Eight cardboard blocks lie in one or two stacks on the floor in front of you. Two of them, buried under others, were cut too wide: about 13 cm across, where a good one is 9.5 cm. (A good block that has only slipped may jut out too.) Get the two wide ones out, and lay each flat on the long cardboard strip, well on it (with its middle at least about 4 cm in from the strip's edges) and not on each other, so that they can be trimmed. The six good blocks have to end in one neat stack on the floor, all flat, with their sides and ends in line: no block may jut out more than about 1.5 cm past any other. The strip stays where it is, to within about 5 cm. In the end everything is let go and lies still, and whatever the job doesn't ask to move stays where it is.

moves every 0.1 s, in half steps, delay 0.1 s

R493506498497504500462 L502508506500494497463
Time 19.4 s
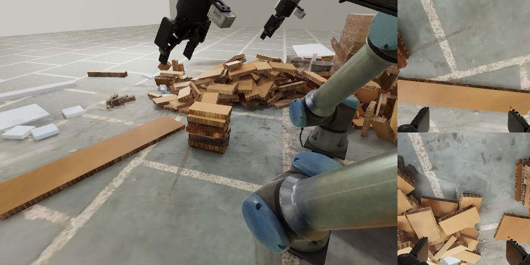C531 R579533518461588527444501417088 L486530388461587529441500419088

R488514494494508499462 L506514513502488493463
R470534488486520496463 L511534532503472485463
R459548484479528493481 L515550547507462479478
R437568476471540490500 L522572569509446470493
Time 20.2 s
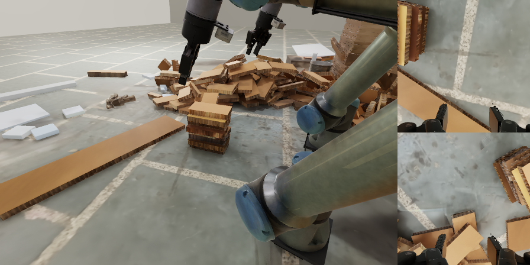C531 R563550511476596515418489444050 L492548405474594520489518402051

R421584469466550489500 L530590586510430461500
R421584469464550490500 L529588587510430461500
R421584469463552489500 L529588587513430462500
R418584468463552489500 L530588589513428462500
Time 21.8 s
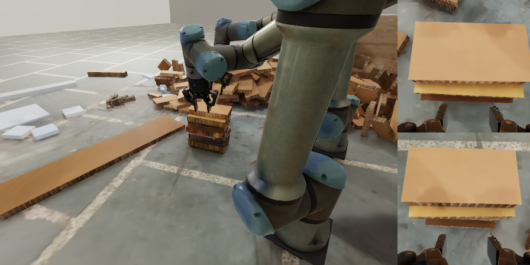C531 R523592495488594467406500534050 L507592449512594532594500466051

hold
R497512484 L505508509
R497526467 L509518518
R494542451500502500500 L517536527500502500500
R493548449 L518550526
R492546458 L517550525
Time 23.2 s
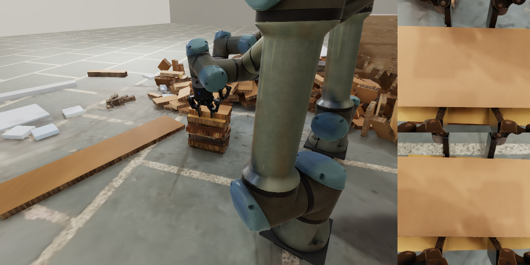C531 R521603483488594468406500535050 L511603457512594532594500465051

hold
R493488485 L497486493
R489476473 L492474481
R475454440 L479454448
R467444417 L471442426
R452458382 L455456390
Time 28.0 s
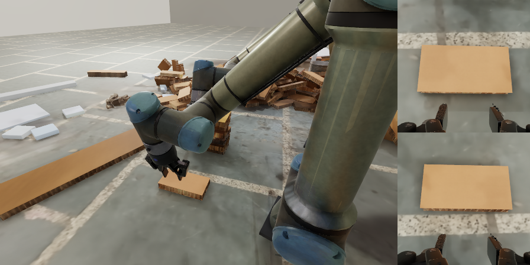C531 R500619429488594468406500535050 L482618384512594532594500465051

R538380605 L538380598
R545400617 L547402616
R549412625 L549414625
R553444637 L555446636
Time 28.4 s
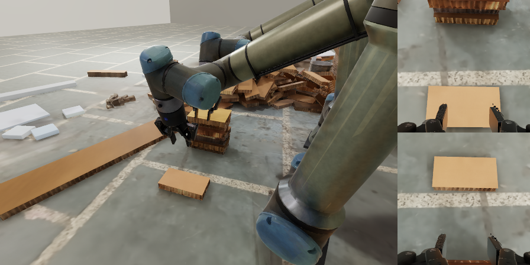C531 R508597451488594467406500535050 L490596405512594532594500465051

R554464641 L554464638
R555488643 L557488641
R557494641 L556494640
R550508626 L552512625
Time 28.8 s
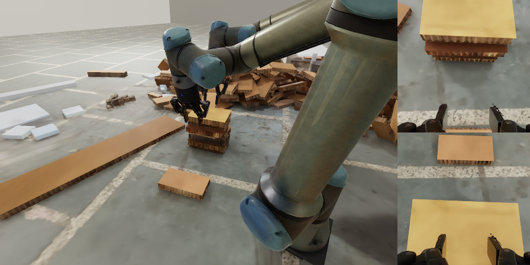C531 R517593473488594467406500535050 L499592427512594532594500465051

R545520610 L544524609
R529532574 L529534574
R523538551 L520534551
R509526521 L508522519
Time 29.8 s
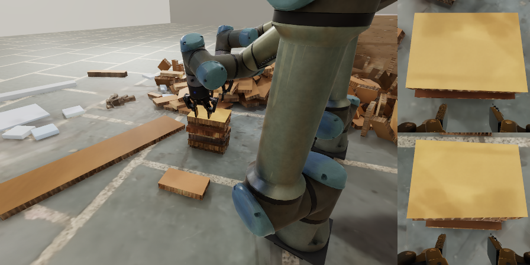C531 R525599493488594468406500535050 L507598447512594532593500464051

R493540488 L500540510500506500500
R488550476 L506550521
R487550472 L510550525
R489542473 L510542525
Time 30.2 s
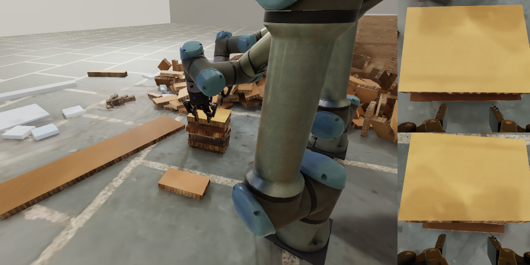C531 R523607490488594468406500534050 L508606450513594532593500462051

R494524479 L508524519
R493512482 L505514516
R496502488 L503504510
R497500490 L503500510
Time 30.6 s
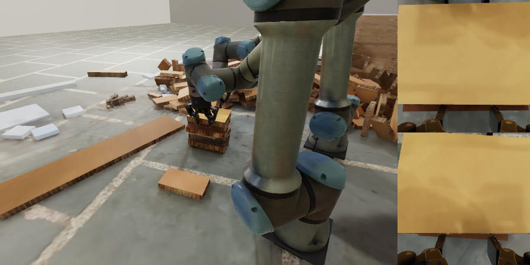C531 R522609487488594468406500534050 L509609452513594531593500462051

R499500496 L502498509
L502498506
L501498504
R499500496 L501498504
R499500496 L501498504
R499500496 L501498504
R499500496 L501496504
L501496504
R492490499 L493488511500502500500
R484480503 L485478517500504500500
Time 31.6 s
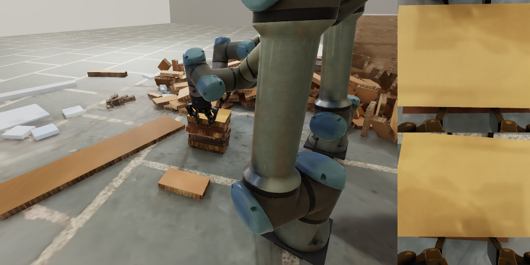C531 R522610487488594468406500534050 L509609453513594531593500462051

R464468513500502500500 L461466528503508500500
R449466520500504500500 L446462538503510500500
R427476533500510500500 L419470552503512500500
R414488540498512501500 L405484561502514499500
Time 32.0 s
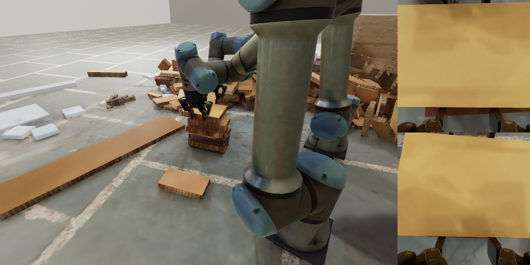C531 R515604491488594469407500536050 L501604457514594530591500458051

R405498545497514500500 L393494568502516499500
R401498546497514500500 L391496569502516499500
R401500546497514500500 L390498570502516499500
R400502544498514501500 L391498569502516499500
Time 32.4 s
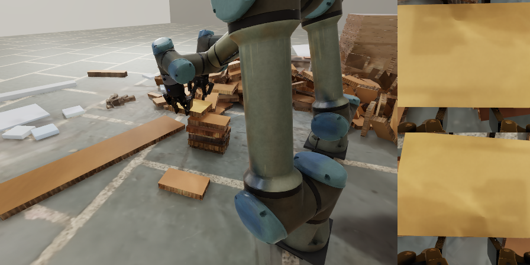C531 R497604501485594470411500545050 L479603469517594529586500449051

R400504544498514501500 L390500570502516499500
R398506546500516500500 L391502569502516499500
R398522546498514501500 L390522570502516499500
R398540546498514501500 L393538571502516499500
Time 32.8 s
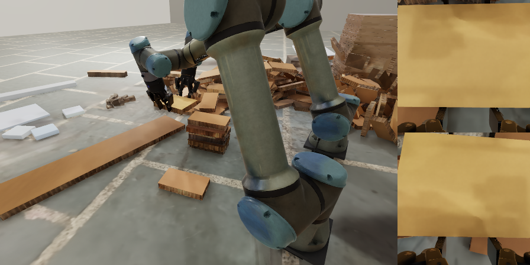C531 R479605511482594472416500554050 L459604481520594527581500441051

R401570543498514501500 L394570569502516499500
R402588540500514500500 L397588567502516499500
R417610533500512500500 L415612558502514499500
R430618528498508501500 L432618549500510500500
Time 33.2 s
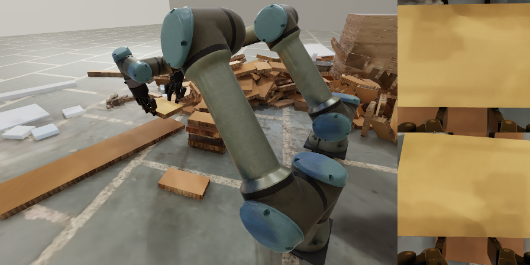C531 R463619520480594474421500561050 L439619492522594525575500434051

R454608513 L459608535502508499500
R467588506498504501500 L473590527
R483558498 L491558515
R488540494 L500538510
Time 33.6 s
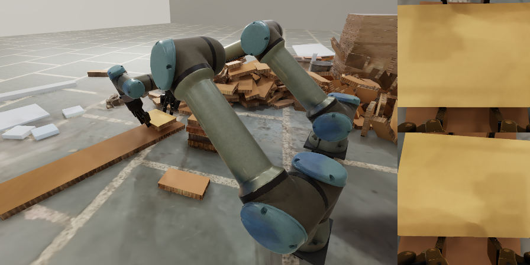C531 R457635523479594474423500563050 L433635495523594524573500432051

R494516492 L505514506
R495506491 L508508507
R495498491 L508502507
R495498491 L508502507
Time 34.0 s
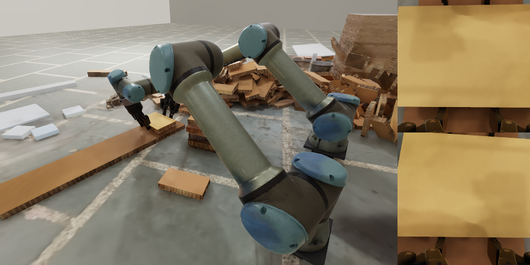C531 R457639523479594474423500564050 L432638496523594525573500432051

R497498493 L508502507
R497498493 L508502507
R495498494 L508502507
R495496494 L506502508
R495496494 L506502508
R497498493 L508502507
R494498492 L508498507
R494498492 L506498508
R494496492 L506498508
R495498494 L506498508
R495498494 L506500508
R495498494 L506500508
R494502492 L506504508
R494506492 L506508508
R495512494 L505514506
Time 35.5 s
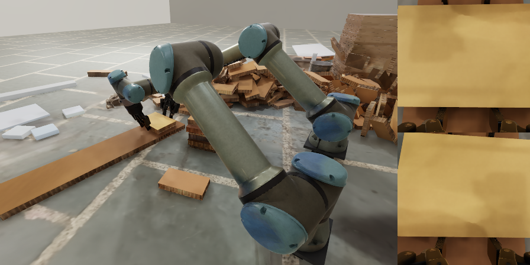C531 R457639523479594474423500564050 L432638496523594525573500432051

R497518493 L507518505
R498516494 L505516503
R499510496 L505512503
R504504502 L499506498
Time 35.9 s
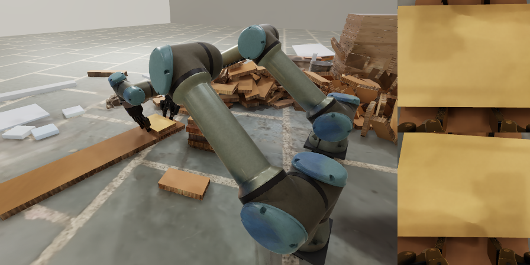C531 R457642523479594474423500564050 L432641496523594525573500432051

R509502508 L494502492
R508500507 L494502492
R505496506 L495502494
R498494501
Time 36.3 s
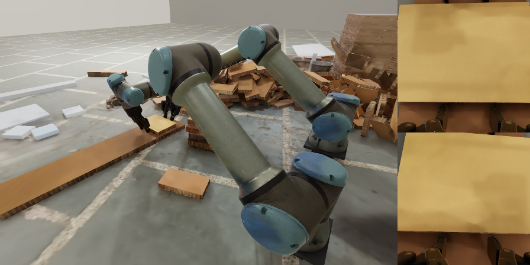C531 R458643524479594473423501564050 L432641495524594525573500432051

R500496500
R498496501
R498496501
R498496501
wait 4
R508486504500502500500 L499486493500496500500
R513472507500506500500 L498472488500492500500
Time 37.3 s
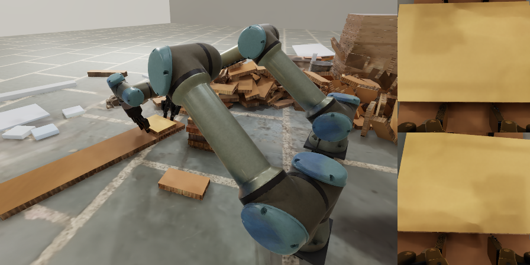C531 R458642524478594474423500564050 L432641494524594525573500432051

R542436505500504500500 L514432466500488500500
R563412498500498500500 L530402451501490502500
R583384482500490500500 L562376437500490503500
R586378470500488500500 L582370439500488503500
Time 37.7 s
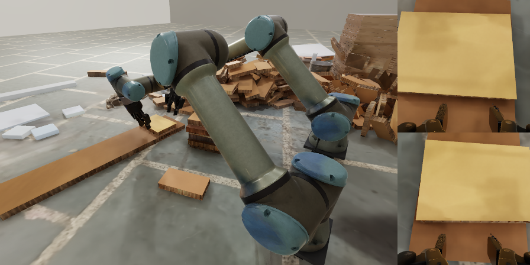C531 R465630525478594474423500564050 L435630488523594526577499436051

R595386455500486500500 L610376435500486500500
R601396447500484500500 L620386432500484500500
R609426441500482500500 L633416426501482502500
R615448439500482500500 L639438424501482502500
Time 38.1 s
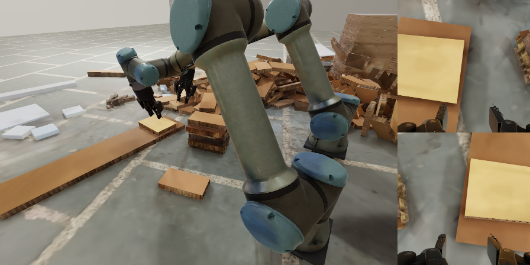C531 R485608515481594472417500555050 L457608474519594528583499444051

R616480437500482500500 L642470422501482502500
R616492437500482500500 L642484422500482500500
R615500436500482500500 L644494423501482502500
R616500437500482500500 L644494423501482502500
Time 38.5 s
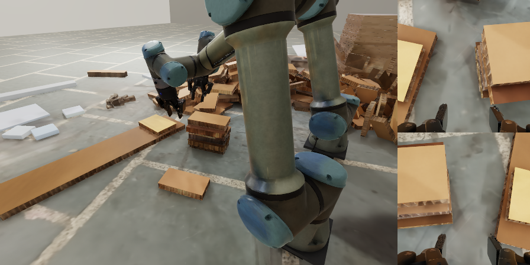C531 R506605504484594469411500546050 L483605459516594530589499454051

R603500443500482500500 L628494433501484502500
R591502450502484499500 L612496441500484500500
R562502466500490497500 L576496460500490500500
R544502475499494498500 L553496473500492500500
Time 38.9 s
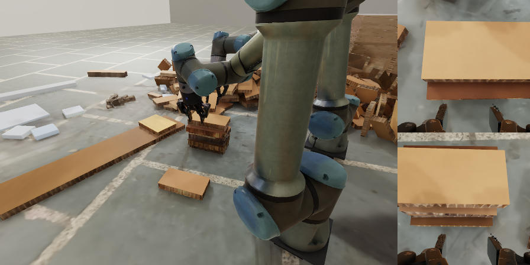C531 R522605494487594469407500537050 L504605448513594531593499463051

R520502489 L522496490
R509502495 L510496497
R502502499
hold
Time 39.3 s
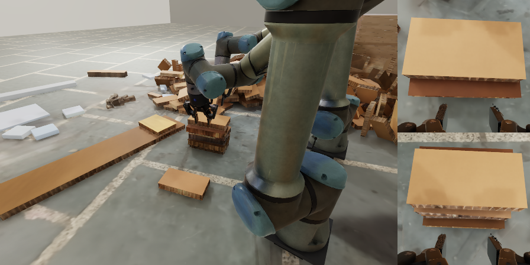C531 R525605493488594468407500536050 L507605447513594532594499465051

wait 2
R495514484500502500500 L501508514501502502500
R489526470 L504518530501504502500
R483542460500504500500 L507538541500506500500
R483550460500506500500 L508548542
R485550466 L509550534
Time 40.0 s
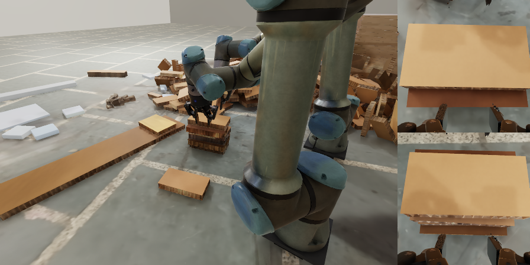C531 R523609489487594468407500537050 L508609452513594531593500462051

R487544472 L510542528
R492528481 L507524518
R493516482 L506516513
R496504488 L505504509
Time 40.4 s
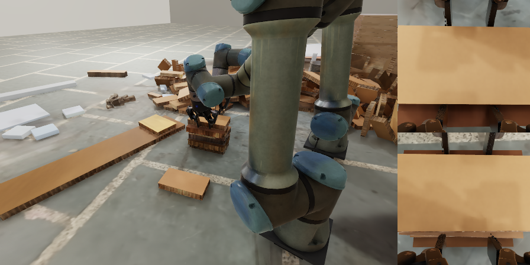C531 R521616484486594468408500539050 L509615456513594531592500462051

R497502490 L503502510
R498502494 L502498506
R498502494 L502498506
R498502494 L501498504
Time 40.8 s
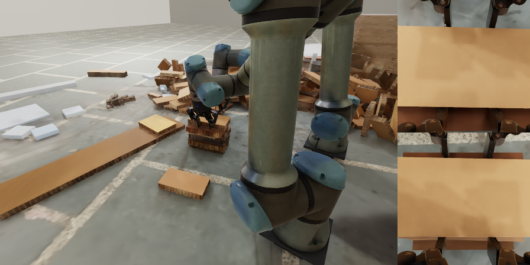C531 R520616483486594469408500539050 L510616457513594531593500462051

R498502494 L501498504
R498502494 L501498504
R498502494 L501498504
R498502494 L501498504
R498502494 L501498504
R496492485 L499490496
R492482478 L496480488
R482470453 L486466463
R474464436500498500500 L479460445
R463474406 L469470417
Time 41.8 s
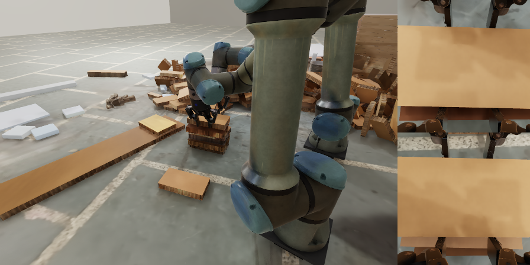C531 R519613479487594469408500539050 L508612453513594531593500462051

R458486393 L464484404
R452496379497498500500 L458496390
R450500376 L457498386
R451510375497496500500 L457508386503498500500
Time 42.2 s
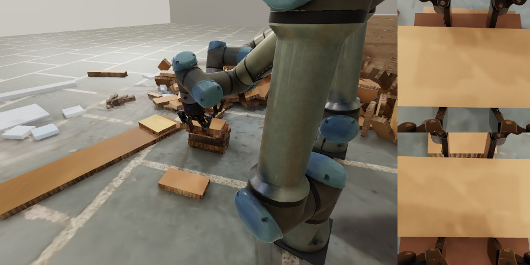C531 R512610461487594469408500538050 L501610435513594531593500462051

R451520375 L459516384
R451544375 L457542386
R450562376 L457558386
R453586381500498500500 L459586392502498499500
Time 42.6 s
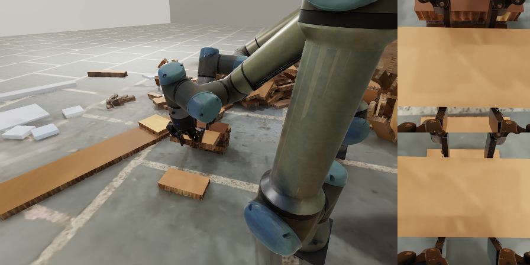C531 R502617437488594468407500537050 L491616411512594531593500463051

R454596385 L461596398
R462596402 L468596413
R467586414498498501500 L473584424
R477558439 L483556450
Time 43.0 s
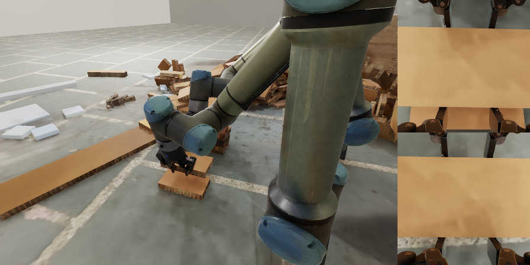C531 R495634420488594469407500537050 L485633394512594532593500464051

R483540457 L488538466
R491514479 L497516490
R494508487 L500508497
R497500493 L503500503
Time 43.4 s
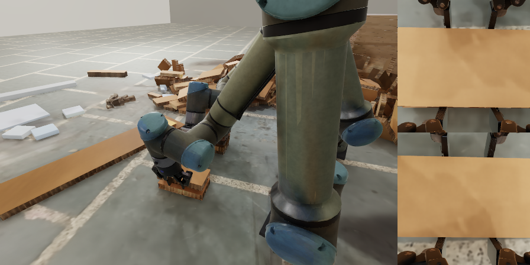C531 R493639415488594469407500536050 L483637389512594532593500464051

R499500493 L504500502
R498498494 L505500503
R498498494 L504500505
R498498494 L504500505
R498498494 L503498503
R498506494 L504508505
R499514493 L505516503
R499520493 L504522502
R499520493 L504522502
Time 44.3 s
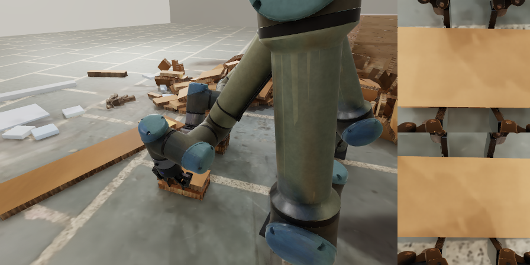C531 R493641415488594469407500536050 L483640389512594532593501464051

R499514496 L504516502
R499510496 L503510500
R503504503 L501504494
R505502509 L498502488
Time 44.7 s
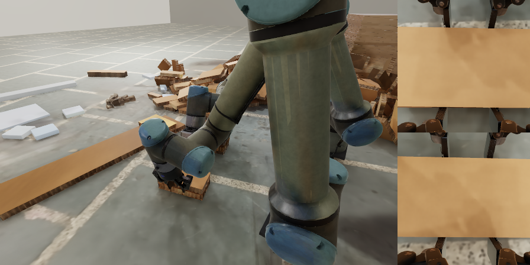C531 R493642415488594468407500536050 L483642389512594532593500464051

R505500509 L497500490
R501498504 L498500494
hold
hold
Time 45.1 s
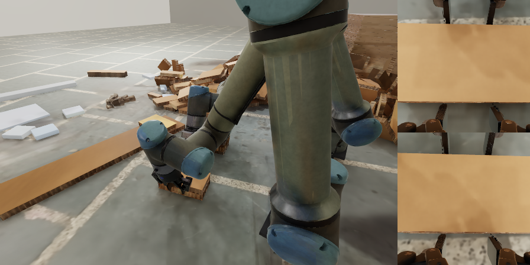C531 R494643416488594468407500536050 L483642387512594532593500464051

hold
R501488504 L497488497
R503478510 L497478493
R511448530 L496446488
R519426546 L496426488
R530396576 L502394506
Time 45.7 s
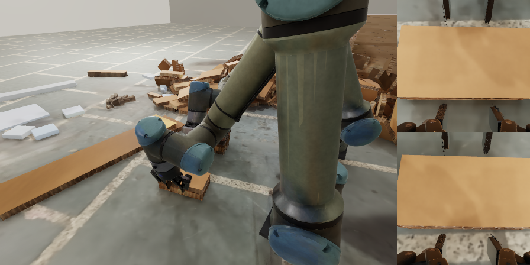C531 R495635420488594468407500536050 L482634386512594532593500464051

R537382594 L509382524
R543384611 L522382557
R547394616 L528394577
R550420624 L543418604
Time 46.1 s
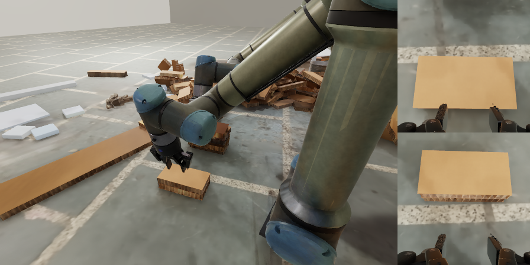C531 R502617436488594468407500536050 L485616391512594532593500464051

R553434627 L545432617
R553462630 L553462630
R554480631 L552478632
R554498631 L554494631
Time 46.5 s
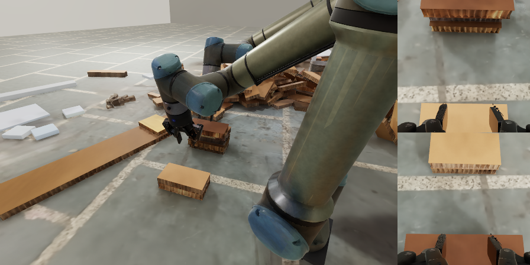C531 R512606462488594468407500536050 L494605415512594532593500464051

R554500631 L553498630
R547514613 L544514613
R539526597 L539528597
R526534564 L526536564
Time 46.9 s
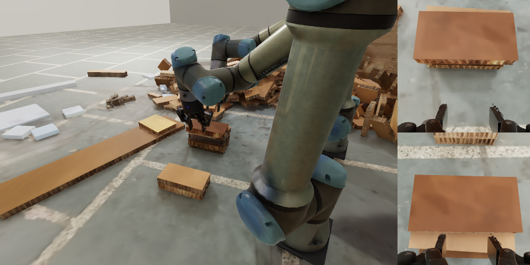C531 R520607481487594468407500536050 L502606434512594532593500464051

R518536545 L518532545
R509524518 L507520518
R505514509 L503510507
hold
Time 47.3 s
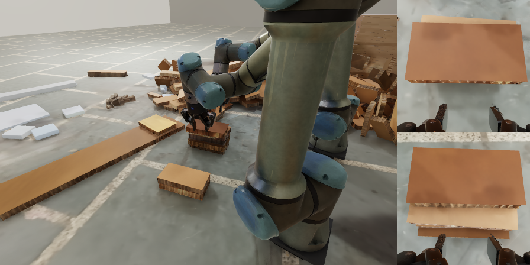C531 R523611488487594468407500536050 L505611442512594532593500464051

hold
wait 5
R495510484 L503512510
R488522469 L506522523
R481540454500502500500 L508538532500502500500
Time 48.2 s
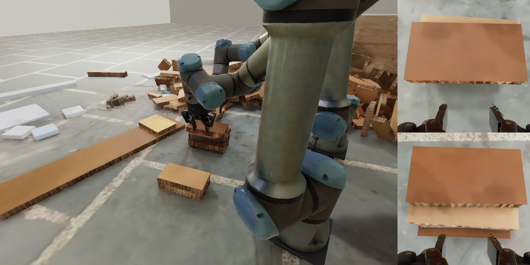C531 R522613486488594468407500536050 L505613443512594532593500464051

R481548454 L509546534
R484548461 L508546529
R488540469 L508542527
R491524479 L507526518
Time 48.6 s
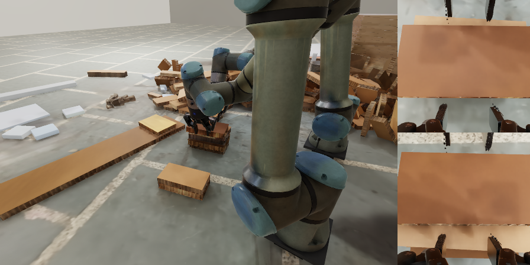C531 R519622479487594468407500537050 L507621449512594532593500463051

R493512482 L507514515
R496502488 L503502510
R496500488 L503498510
R497500493 L501498507
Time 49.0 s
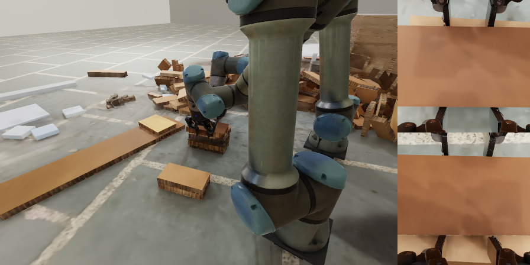C531 R518623477487594468407500537050 L508622451513594532593500463051

R498500494 L501498504
R499500496 L501496504
R499500496 L501496504
R499500496 L501496504
R499498496 L501496504
R499498496 L501496504
R499500496 L501496504
R494490487 L499486496
R491480476 L494478487
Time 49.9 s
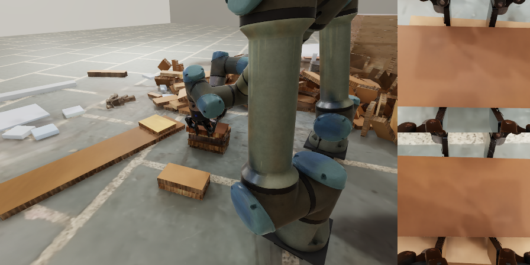C531 R518623477487594469407500537050 L508623451512594531593500463051

R480466449 L484464461
R472460433 L478460443
R460470402 L465470415
R454484388 L460484399
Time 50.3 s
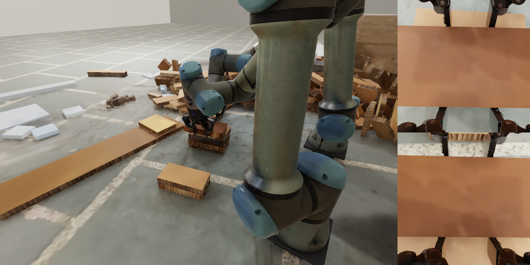C531 R514618467488594469407500537050 L504617441512594531593500463051

R447494370 L453494381
R448496368 L452494379
R446500366 L451498378
R446502366 L452502379
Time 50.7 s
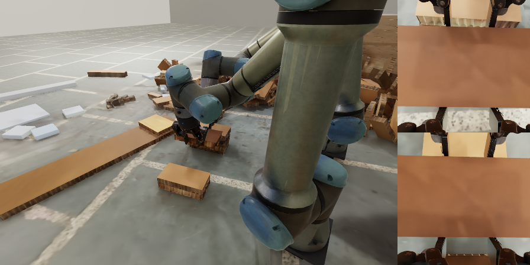C531 R507617448488594469407500537050 L496617422512594531593500463051

R446522369497498500500 L453520381502498499500
R447538370 L455538383
R455560390 L462560402
R462568405 L469568417
